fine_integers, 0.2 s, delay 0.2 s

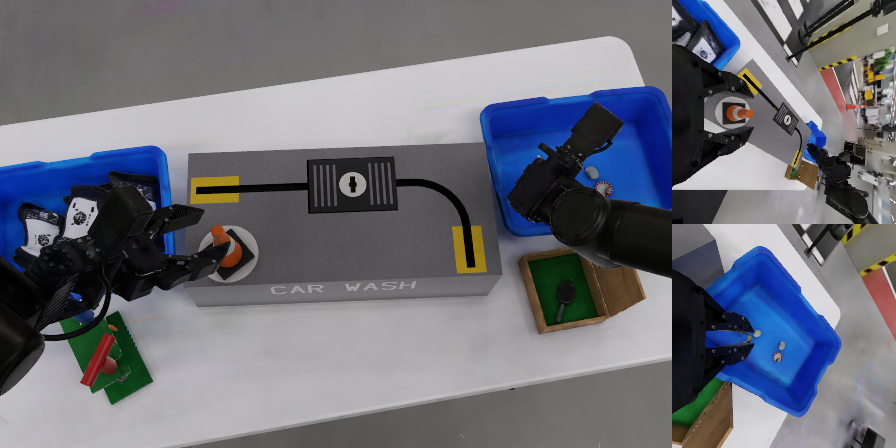R 547 -356 65, 29 -41 -87, -80 -60 2, 21. L 499 184 221, 40 -66 -64, -86 -51 -1, 55. Camera 139 71 1118, 36 -6 -93, -16 -99 0
54662,-35626,6544,25268,-12494,6652,2051,49893,18423,22105,21834,-12510,10367,5498

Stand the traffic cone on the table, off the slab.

53716,-35254,10236,27532,-8686,7430,0,50351,17426,20678,21857,-12508,10313,1433
